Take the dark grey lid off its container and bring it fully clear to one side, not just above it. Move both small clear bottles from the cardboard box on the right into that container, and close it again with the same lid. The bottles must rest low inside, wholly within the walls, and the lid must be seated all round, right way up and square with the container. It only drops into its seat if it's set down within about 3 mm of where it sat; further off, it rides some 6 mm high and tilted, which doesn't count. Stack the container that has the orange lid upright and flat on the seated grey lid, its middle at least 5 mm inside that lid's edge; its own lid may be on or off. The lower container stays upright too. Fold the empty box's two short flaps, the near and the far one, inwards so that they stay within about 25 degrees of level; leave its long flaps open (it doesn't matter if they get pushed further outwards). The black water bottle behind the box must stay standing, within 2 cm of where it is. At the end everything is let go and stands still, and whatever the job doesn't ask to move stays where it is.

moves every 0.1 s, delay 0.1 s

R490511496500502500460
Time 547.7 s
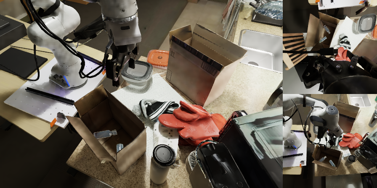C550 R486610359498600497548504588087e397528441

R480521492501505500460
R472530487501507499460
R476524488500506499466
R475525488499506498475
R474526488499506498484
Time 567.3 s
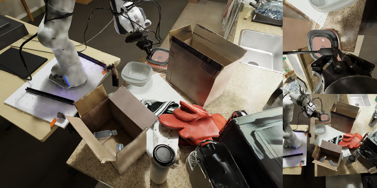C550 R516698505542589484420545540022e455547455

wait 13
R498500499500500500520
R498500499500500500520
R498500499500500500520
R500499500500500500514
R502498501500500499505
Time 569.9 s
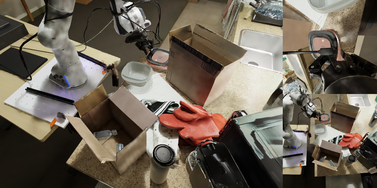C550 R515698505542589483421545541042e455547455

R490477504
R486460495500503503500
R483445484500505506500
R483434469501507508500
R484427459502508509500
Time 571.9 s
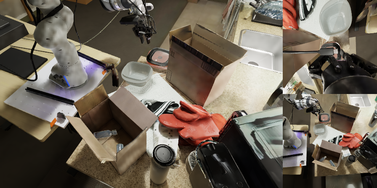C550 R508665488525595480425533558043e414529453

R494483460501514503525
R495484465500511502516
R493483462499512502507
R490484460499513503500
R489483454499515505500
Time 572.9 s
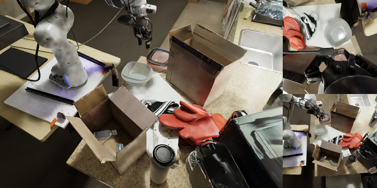C550 R504655463514597478445526580068e399528451

R490488464500512505500
R489488462501513506500
R488487456501515506500
R490490465501512505500
R490490464501512505500
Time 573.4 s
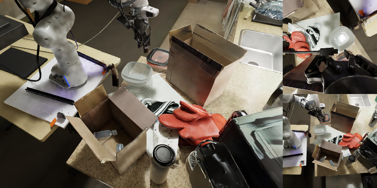C550 R502651449507597478459523588068e394529451

R489490463502513505500
R488489457503515506500
R491491466503512505500
R491491465503513505500
R491491463503514505500
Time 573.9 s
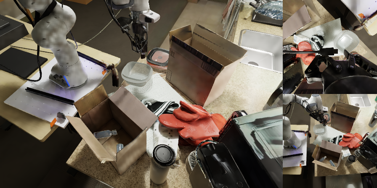C550 R499648435502598480473519594068e392529450

R491490457504516506500
R493491466503512505500
R494492465503513505500
R493493464504514505500
R492492458504516506500
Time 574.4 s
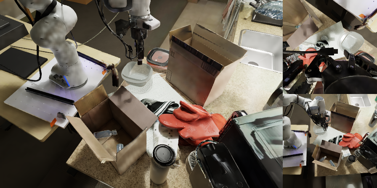C550 R497645421497599484488516598068e391529450

R494494466504513506500
R493496464504513506500
R492498463505514506500
R490498457505516507500
R493499465504513506500
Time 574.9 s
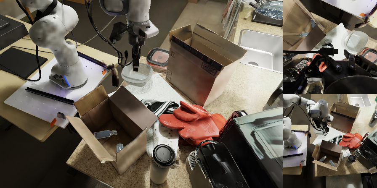C550 R493643408494599488505512599068e393529449

R491500464505513506500
R488501463505514506500
R484501457506517506500
R488501466505514506500
R486502465505514506500
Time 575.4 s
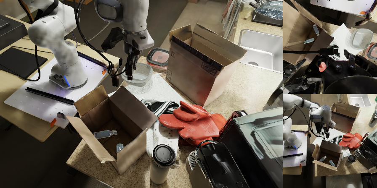C550 R489642394491599494521508597068e395528447

R483504465506515505500
R479504460506517505500
R482504468505514505500
R480505467506514505500
R478505467506515505500
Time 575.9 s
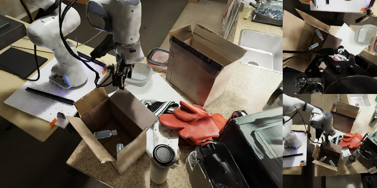C550 R482642381491600500537503593068e398528444

R474506462507516505500
R479505469506513505500
R478507468506514505500
R477509467506515505500
R473510463507517505500
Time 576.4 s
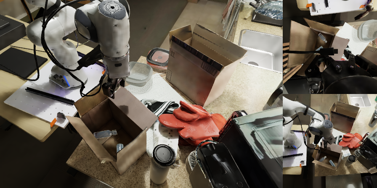C550 R475643370492599506552499585068e400528441

R471518463508518506500
R470526466509518506500
R476527473509514506500
R480535482509509508500
R484542489509505509500
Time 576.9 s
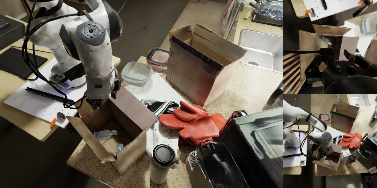C550 R465649360494599515568493573068e404528435

R487542493508503508500
R489547496508502508500
R490547496507501507500
R490545496507501507500
R492534495505501506500
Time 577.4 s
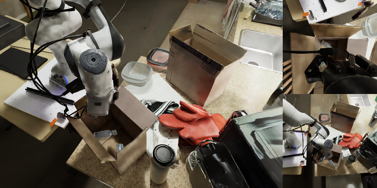C550 R461663361489596524570491571068e413529427

R493530494504501506500
R494526494504501505500
R494524494503501505500
R493523494503501505500
R493521494503501505500
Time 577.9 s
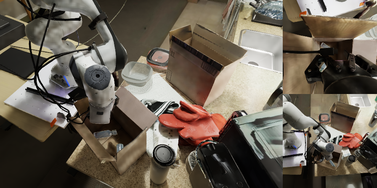C550 R459671362486595528571489570068e419531422

R494519494503501504500
R494517493502501504500
R495517493502500504500
R494517494502500504500
R495515494502500504500
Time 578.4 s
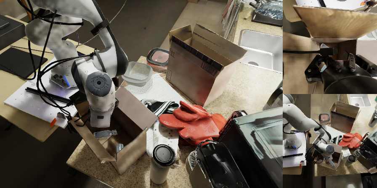C550 R459676363485594531571489570068e422533419

R495512493501501504500
R496509493501501504500
R496508493501501504500
R496507493501501504500
R496507493501501504500
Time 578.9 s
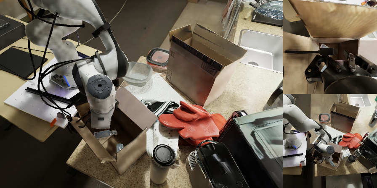C550 R458677363485594531571489570068e423534418

R496506494501501503500
R497505496501501503500
R498502499
hold
R500497503
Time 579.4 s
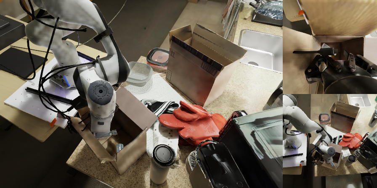C550 R457680361483593532572490569068e426535416

R500496503
R500497503
R499497502
R499497502
R499498501
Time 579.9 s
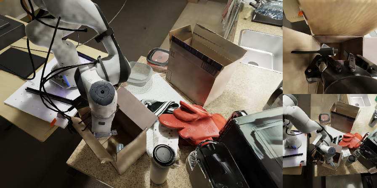C550 R458680361482593532572490569068e426535416

R499498501
R499498501
R499498501
R498499501
R498499501
R498500501
R498501502
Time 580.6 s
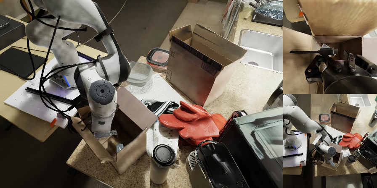C550 R458679361482593532572490569068e426535416

R499501501
hold
hold
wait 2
R499512499499498502500
R497524498498496505500
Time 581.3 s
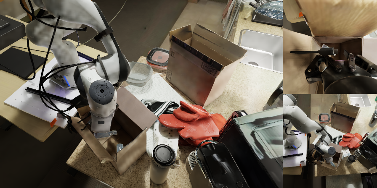C550 R457679362482593532572490569068e426535416

R496536496496495508500
R496546494495494509500
R496551492495492511500
R495551491494490511500
R498539491496492508500
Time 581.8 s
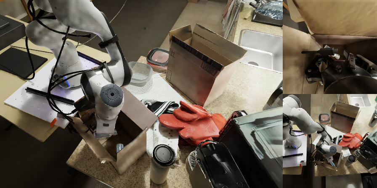C550 R454689362470592527567500574068e432538413

R499535489495492508500
R500531487495492507500
R499530486494492507500
R501524488496494505500
R501523490497495503500
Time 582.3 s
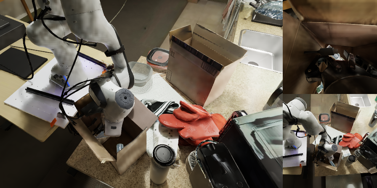C550 R452698361459589519559510580068e440544410

R502521490497497502500
R501520490497497501500
R502517491498498501500
R502517492
R502517492498498501500
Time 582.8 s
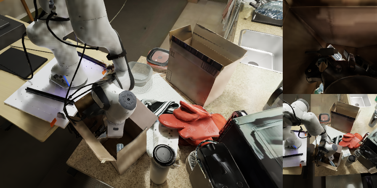C550 R451703360457589515556513582068e444546408

R502518492498498501500
R502519492498498501500
R503517492498498501500
R503514492
R503512492
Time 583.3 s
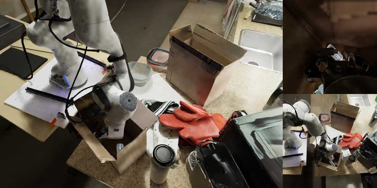C550 R451705360456589514555514583068e445548407

R503510493
R503509493
R503509493
R502509494
R501507496
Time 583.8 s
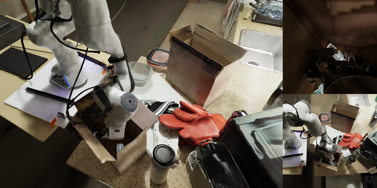C550 R451707359456589513554515583068e447549407

R501504498
hold
hold
hold
R500498501
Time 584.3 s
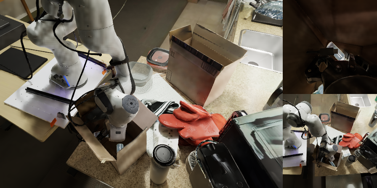C550 R452708358455589512553516583068e448551406

R500498501
R500498501
R500498501
R500498501
R500498501
R500498501
R500498501
R500498501
R499498501
R499499502
R499499502
R499500502
R498500503
R499500503500500500460
R499500502500500500460
R500500501500500500460
R500500500500500500460
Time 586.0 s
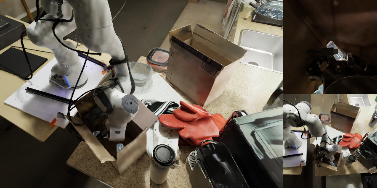C550 R451708358455589512554516583053e448551406

R500500501500500500460
R499501501500500500461
R500501500500500500467
R500501500500500500467
R500501500500500500468
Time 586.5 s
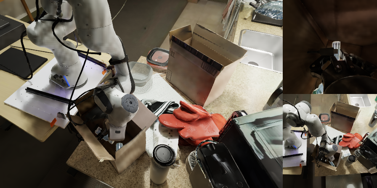C550 R451708358455589512554516583032e447550407

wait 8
R503491497
R505481494
R508472492500501499490
R509463490500501498490
R510457488
R510454488500500498490
R510448488500499497490
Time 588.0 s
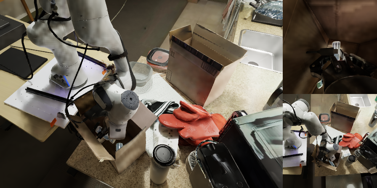C550 R454700356458590512555515582032e443546409

R510443488500499497490
R508438489500498497490
R506435490500498497490
R505430493502499496490
R505425495504499496490
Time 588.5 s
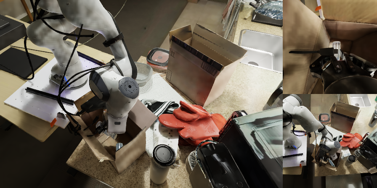C550 R458682352462592511558514581032e433538415

R506420497506500495490
R507417498508501494490
R516422509508501494490
R525428518508499495490
R531448528506497497490
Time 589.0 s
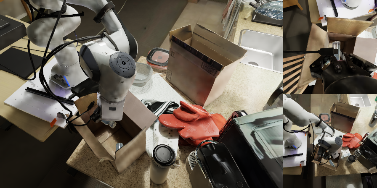C550 R461655352467593517560506580032e421532423

R536466534504495499490
R538480537502494501490
R528488528501496502490
R527490528501496502490
R527489528500497502490
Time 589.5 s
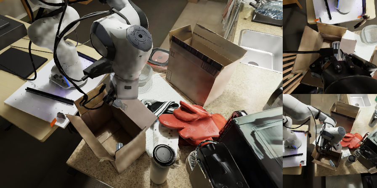C550 R472645363467593517555504583032e417530428

R531488532500496502490
R526488526500497502490
R526489529500497502490
R525490532500497502490
R527491537500497502490
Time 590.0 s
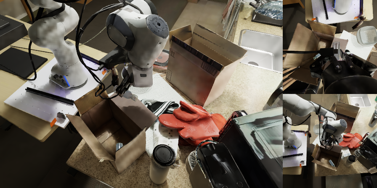C550 R481644373465592514550506586032e419530430

R521491530501498502490
R519493533500497502490
R516496536500497502490
R517498543500496502490
R512498535500497502490
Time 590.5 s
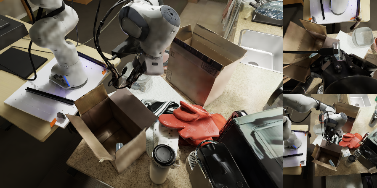C550 R489644385462592511546508588032e420530432

R507501538500497502490
R503504539500497502490
R501507545500496502490
R501505536500497501490
R500507537500497500490
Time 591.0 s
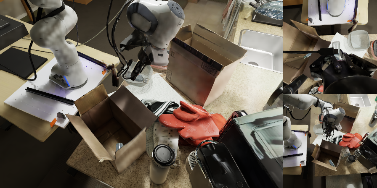C550 R491647399458590508540511591032e421530434

R499509539499497500490
R499512543499496500490
R500509535499497499490
R500510536499497499490
R499512537499497499490
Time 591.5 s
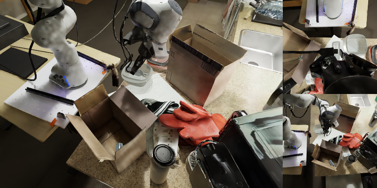C550 R490652412455589504535513593032e421529437

R498514542499497499490
R499511534
R498513535500497499490
R497515536500497499490
R496518541499496499490
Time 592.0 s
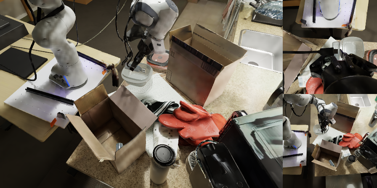C550 R488658425454589501531515594032e421529439

R498515533499497499490
R499517534499497500490
R499520535500497500490
R500523538500497500490
R501520532
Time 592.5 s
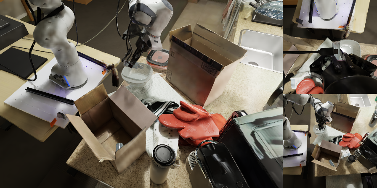C550 R486664437453588496525517595032e422530441

R504519529
R507517524
R509516522
R509514520
R509512519
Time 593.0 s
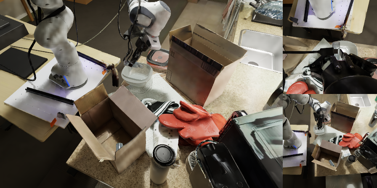C550 R485670446453588495523518596032e427531443

R509510517
R509508515
R510507515
R510507515
R511507515
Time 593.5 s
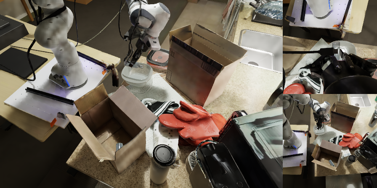C550 R485674449453588495523518595032e430532443

R510505513
R510504511
R509502509
R509501508
R509500508
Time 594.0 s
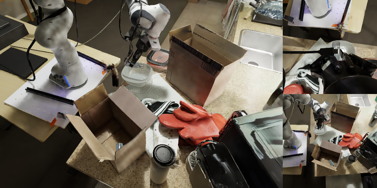C550 R486675451453588495523518595032e431532443

R509500508
R508501507
R505501505
R502501502
hold
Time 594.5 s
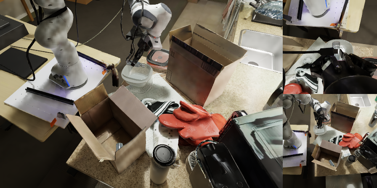C550 R488675453454588496524517596032e432533443

hold
hold
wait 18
R499515498
R500530497
R502538496
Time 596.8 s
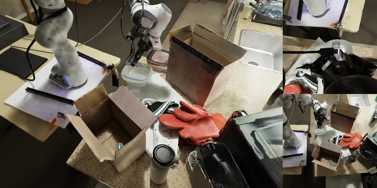C550 R488676453453588496524517595032e434533443

R505549496
R506555496
R507544497
R507543497
R508539498
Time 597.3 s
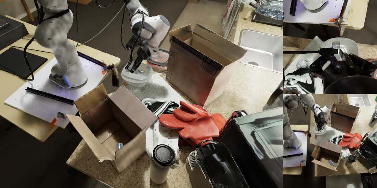C550 R486689452452588497525516595032e442537443

R510537498
R510530498
R510528498
R511526499
R510525499
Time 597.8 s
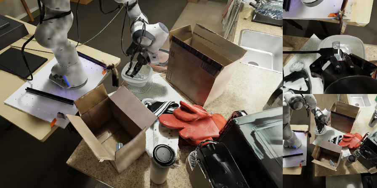C550 R486697452452588498525516595032e449541442

R510524499
R509520499
R509519499
R509518499
R509519499
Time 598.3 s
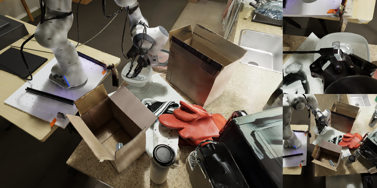C550 R486702452452588498525516595032e453544442

R508520499
R508518499
R508516499
R508513499
R508512499
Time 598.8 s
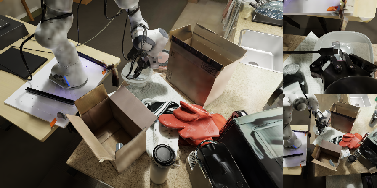C550 R487704452452588498526516595032e455545441

R508511499
R508511499
R506510499
R504507500
R502504500
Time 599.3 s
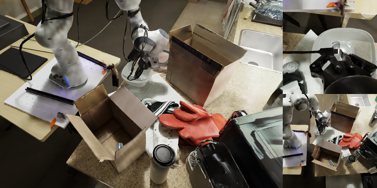C550 R488706452453588496525517595032e456547442

hold
hold
R500498500
R500498500
R499498500
R499498500
R499498500
R499498500
R499498500
R499498500
R499498500
R499498500
R499498500
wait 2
R498499500
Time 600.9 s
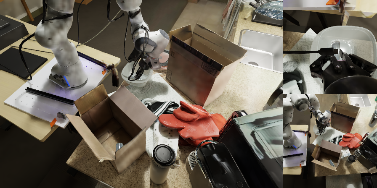C550 R489707452453588496524517596032e457548442

R498500500
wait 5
R500500500500500500514
R500500500500500500509
R500500500500500500509
hold
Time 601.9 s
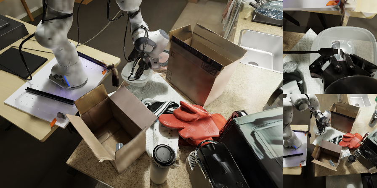C550 R488707452453588496524517596038e457547442

hold
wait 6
R501485502
R501470504
R501453506
R500441508
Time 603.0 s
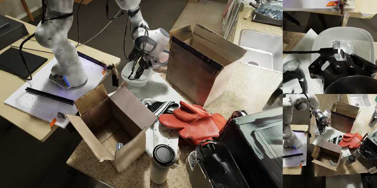C550 R489704451454589495524517596040e454545442

R499429509
R498422509
R499422495501503500500
R500424481502506498500
R498448482503505498500
